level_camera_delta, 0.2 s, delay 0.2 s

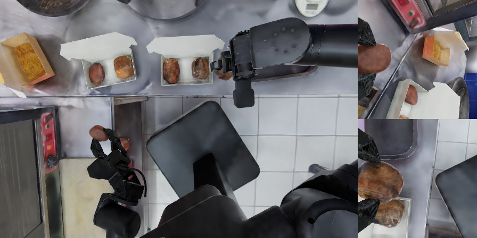R 126 754 90, 0 100 1, -99 0 -13, 57. L -326 754 -148, -59 56 58, 73 7 68, 40. Camera 875, -5 99 -12, 100 5 0

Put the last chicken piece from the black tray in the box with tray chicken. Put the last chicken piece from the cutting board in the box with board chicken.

R421509497499506500494 L513503617499531499494
